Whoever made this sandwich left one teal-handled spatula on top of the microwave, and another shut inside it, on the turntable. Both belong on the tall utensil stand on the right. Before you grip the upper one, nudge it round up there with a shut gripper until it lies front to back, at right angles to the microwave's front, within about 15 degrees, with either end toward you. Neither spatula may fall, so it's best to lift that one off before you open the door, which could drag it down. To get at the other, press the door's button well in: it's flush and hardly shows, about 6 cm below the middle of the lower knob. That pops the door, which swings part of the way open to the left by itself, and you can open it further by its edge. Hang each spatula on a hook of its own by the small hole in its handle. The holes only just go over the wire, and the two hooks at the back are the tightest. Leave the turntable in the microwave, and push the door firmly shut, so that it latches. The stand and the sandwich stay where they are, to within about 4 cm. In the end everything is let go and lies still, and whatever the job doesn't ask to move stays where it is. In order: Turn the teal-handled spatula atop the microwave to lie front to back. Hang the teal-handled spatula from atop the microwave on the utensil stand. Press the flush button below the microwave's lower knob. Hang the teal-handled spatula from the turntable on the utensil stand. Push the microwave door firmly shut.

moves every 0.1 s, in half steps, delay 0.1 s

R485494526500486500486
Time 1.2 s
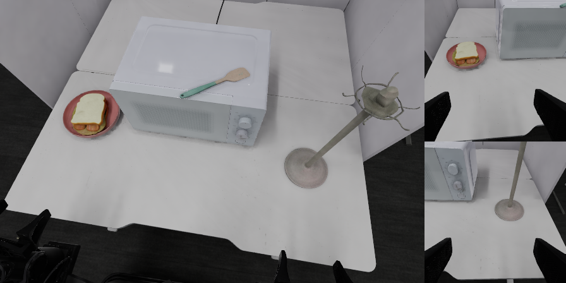C565 R546631247518552584598496482100 L396633271523549584597496476100

R470490553500470500486
R470488553500470500493
R468486562500474502478
R467484570500478500479
R463482579500478500491
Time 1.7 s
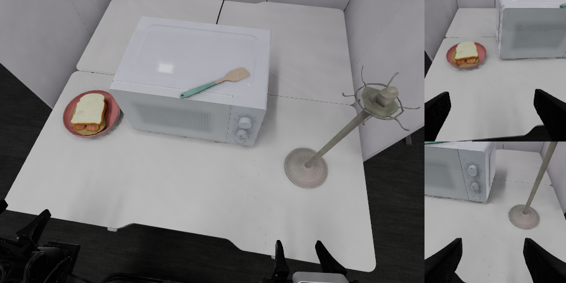C565 R541630255502553585600497499070 L396633271523549584597496476100

R472484561502484498500
R472482561504488499479
R469478570506488499479
R461474579506486501490
R470472561508490500500
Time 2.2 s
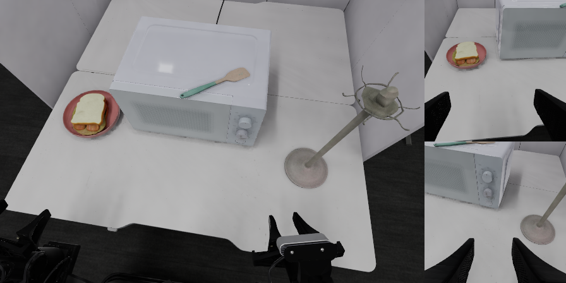C565 R534629268493555583599497510045 L396633271523549584597496476100

R468472562509490502479
R465472570511492502479
R459470582511492502491
R470472563511494502500
R468472564511494502482
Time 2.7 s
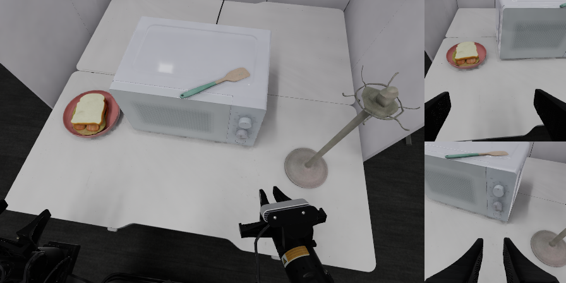C565 R527626281487552584598497517025 L396633271523549584597496476100

R465474570508492500482
R459474582509492502494
R468476564509492502500
R466478564507494503496
R461480571504492499500
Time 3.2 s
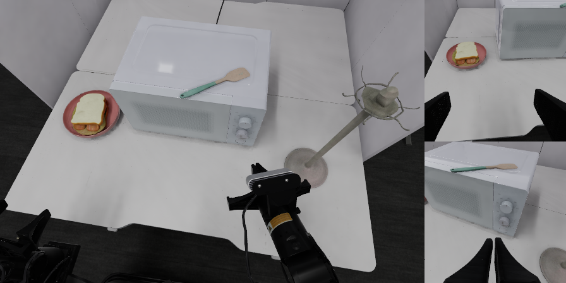C565 R521624294483550585598498521002 L396633271523549584597496476100

R457480580502494502500
R466482562504494501500
R466488564500496500500
R463484571500494500500
R457486580
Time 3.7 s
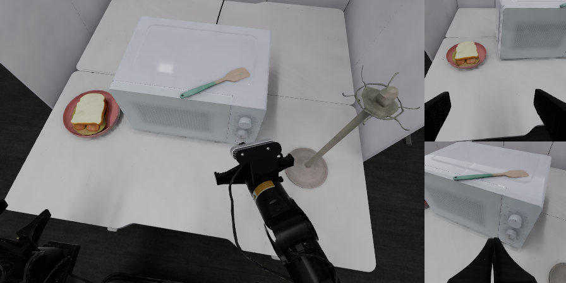C565 R514623307480552583597498525000 L396633271523549584597496476100

R467490560500496500500
R464490562500496500500
R461488571
R457490580500496500500
R469496559
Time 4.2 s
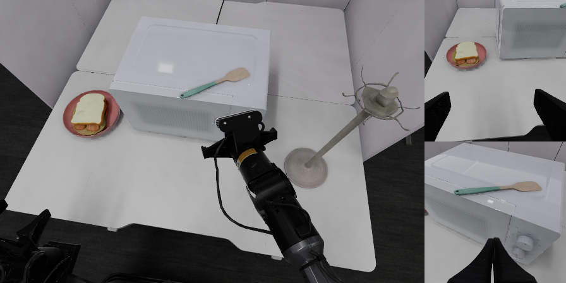C565 R506623321478554581596498527000 L396633271523549584597496476100

R469496559
R464496564
R458494574500498500500
R467496558
R473496550502498500500
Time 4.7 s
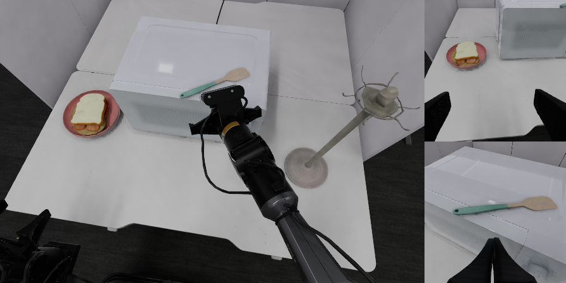C565 R499623335477555580596498528000 L396633271523549584597496476100

R476496544
R478496543
R479496537
R482496530502498502500
R484494524
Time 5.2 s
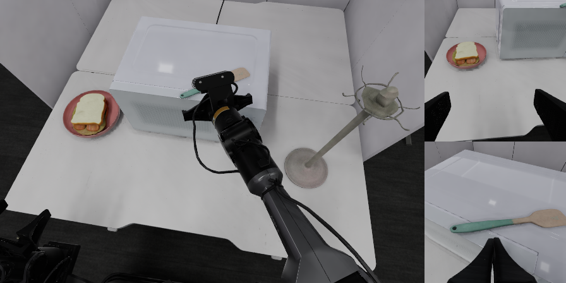C565 R495623343477554581596498529000 L396633271523549584597496476100

R486494521
R488494521
R488494519
R488496519
R489496515
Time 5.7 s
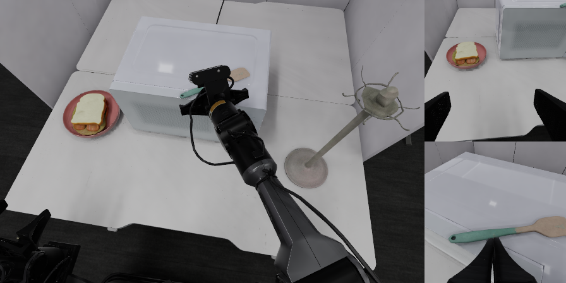C565 R494623347476554581596498529000 L396633271523549584597496476100

R492496510
R495496505
R495494503
R495494503
R496494503
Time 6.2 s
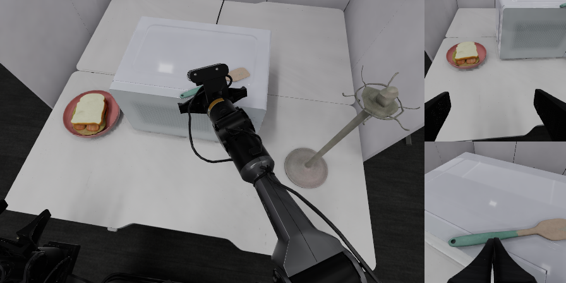C565 R493623348476554581596498529000 L396633271523549584597496476100

R496496503
hold
hold
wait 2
R496502501494490493500
R492506500485480487500
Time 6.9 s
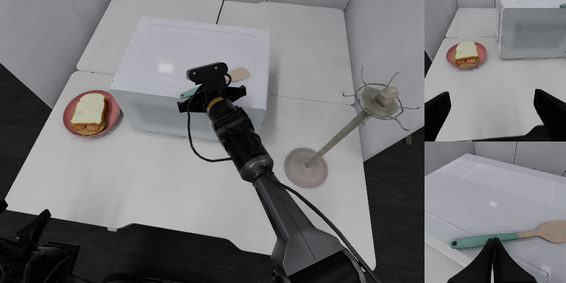C565 R492623348476554581595498530000 L396633271523549584597496476100

R491510498480468484500
R493514497479460486500
R495514497482456489500
R495514497487452495500
R495512497492452500500
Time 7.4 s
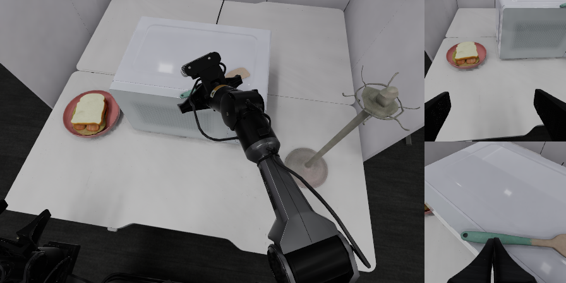C565 R488624348462565565584496554000 L396633271523549584597496476100

R495510497497450505500
R493508497500452508500
R493508495502452512500
R493508495505452513500
R493508495507452513500
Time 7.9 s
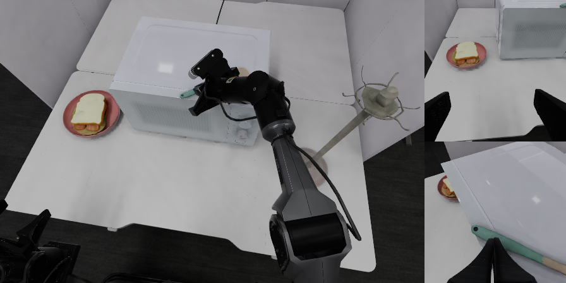C565 R486626348439564547561500579000 L396633271523549584597496476100

R495510495506456511500
R496512493504462507500
R496514493501466504500
R499508494498478502500
R503504495498488502500
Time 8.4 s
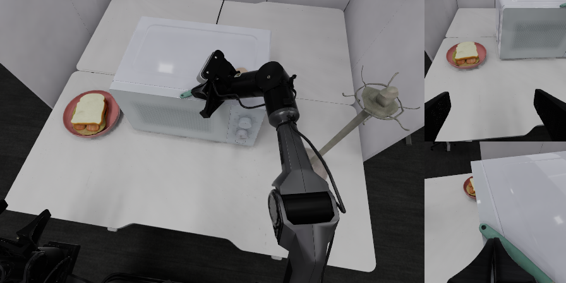C565 R484629348424559529536500593000 L396633271523549584597496476100

R505500495
R505498497
R508498498
R508498498
R506498499
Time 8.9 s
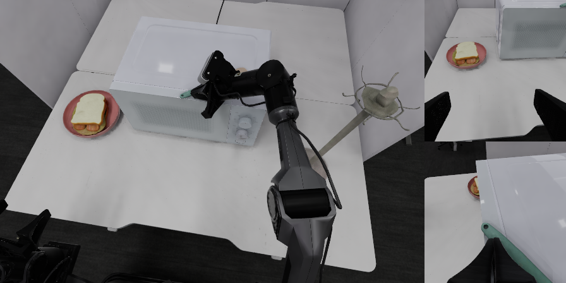C565 R484629348423558527533500594000 L396633271523549584597496476100

hold
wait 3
R500504500
R500508500
R500510500
R502514498
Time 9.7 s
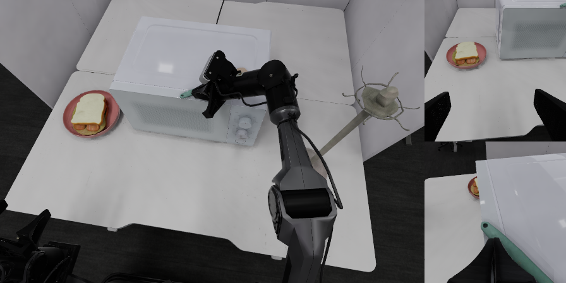C565 R484630348423558526533501594000 L396633271523549584597496476100

R502514500
R502512502
R501508504
R501510504
R503514504
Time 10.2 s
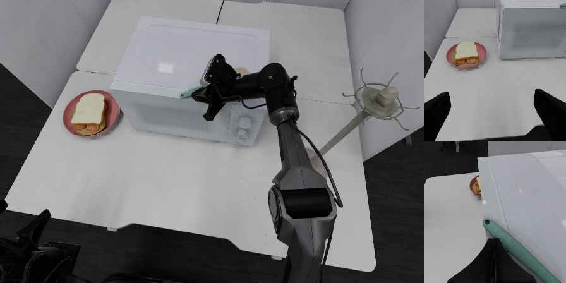C565 R484632347422557525532502595000 L396633271523549584597496476100

R503516504
R502516502
R500500500500500500500
hold
hold
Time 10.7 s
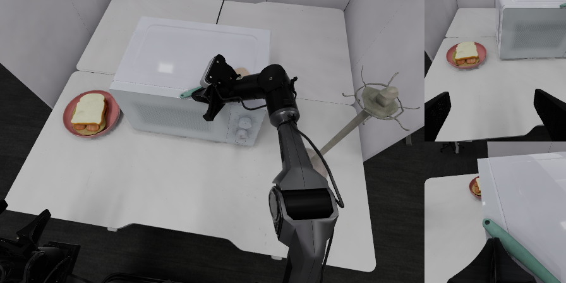C565 R484632347422556526532501595000 L396633271523549584597496476100

hold
R488502500
R477502499500498498500
R471504506
R467504511502498500500
R469504519500502502500
R475506526501504504500
R482504522
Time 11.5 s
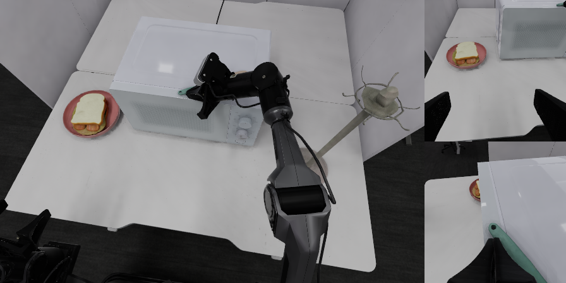C565 R480631349421556526531501595000 L396633271523549584597496476100

R484504524500506500500
R484504524500506500500
R484502524500506500500
R489506517
R493508516500506498500
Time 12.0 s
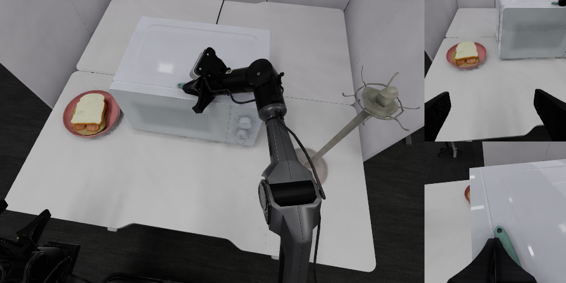C565 R477631353421554528534501594000 L396633271523549584597496476100

R493506518502506498500
R492504520502506498500
R492504522502508498500
R493506518500506498500
R494506511
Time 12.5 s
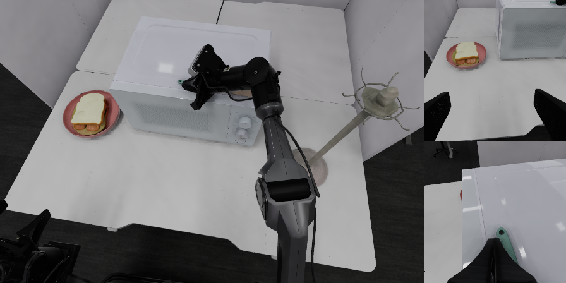C565 R477631356422554530537501593000 L396633271523549584597496476100

R495506507
R495506503
R494506501
R494506501
R494504501
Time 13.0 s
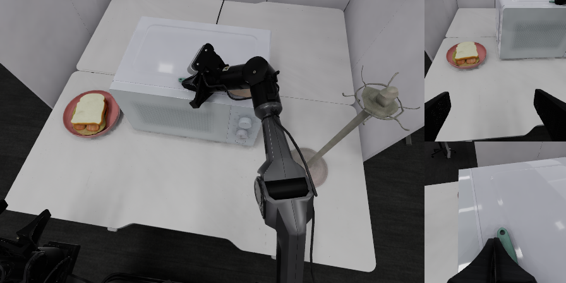C565 R477631357422555531538501592000 L396633271523549584597496476100

R496502503
hold
hold
hold
hold
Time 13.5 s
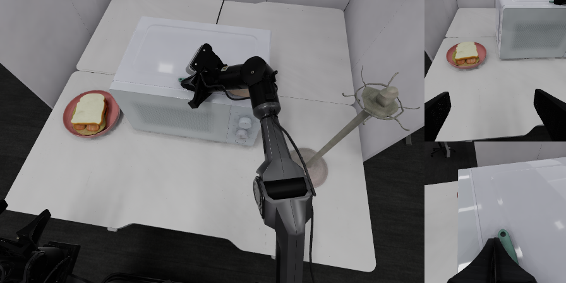C565 R476631357423555531538501592000 L396633271523549584597496476100

R501502506499514496500
R502502512497526495500
R503504516496536493500
R505504515494540491500
R508502517494542493500
R510504518494542493500
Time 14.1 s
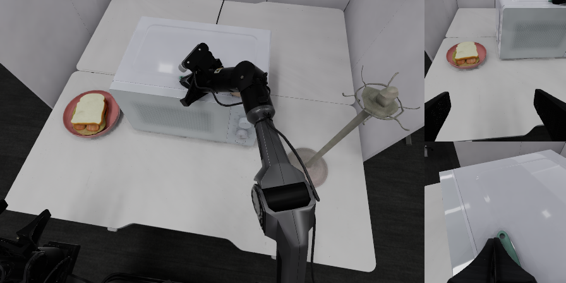C565 R476632360432559545555500583000 L396633271523549584597496476100

R512504520497540495500
R514502520497536496500
R513504516500530498500
R515504515500528498500
R516504517500528498500
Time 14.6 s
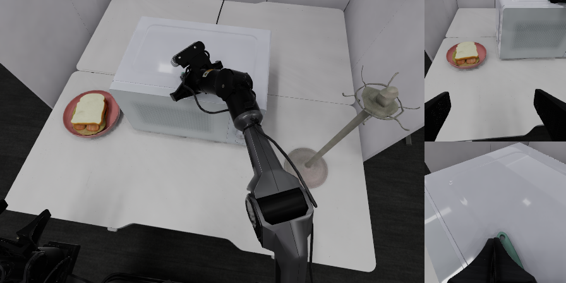C565 R476632364447561559574499567000 L396633271523549584597496476100

R515502515498528498500
R514502509498520498500
R511502504498510498500
R510504500
R510504500
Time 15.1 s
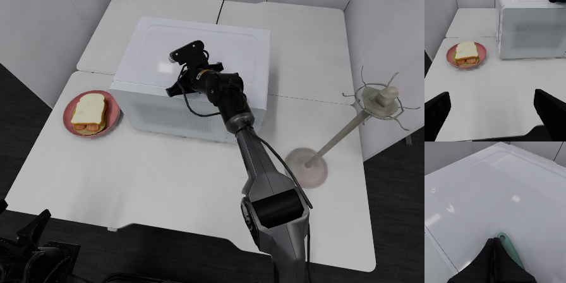C565 R477632366456561565583500556000 L396633271523549584597496476100

R510504500
R510502500
R508504498
R506504499
R504504499
R504502497
R504502499
R504504499
R502502498
R502502498
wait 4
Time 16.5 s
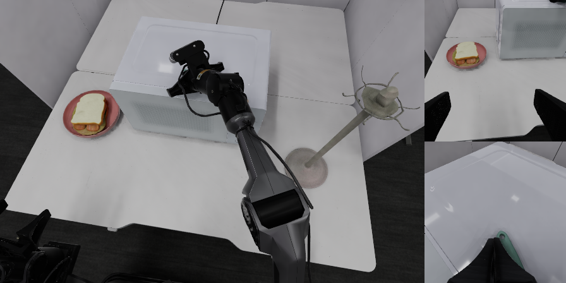C565 R478632366456562565583499556000 L396633271523549584597496476100

R506502511500516500500
R512500520500530500500
R510500518500528502500
R508500521502528502500
R504500522504526501500
R503500524504528501500
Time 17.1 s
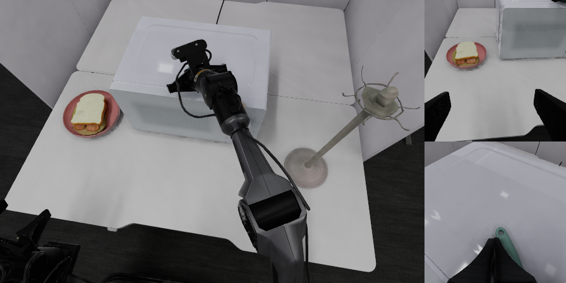C565 R481632368469563571591498541000 L396633271523549584597496476100

R503500524502528502500
R502500522502528502500
R502500518502528502500
R498500513502522502500
R493500507502512502500
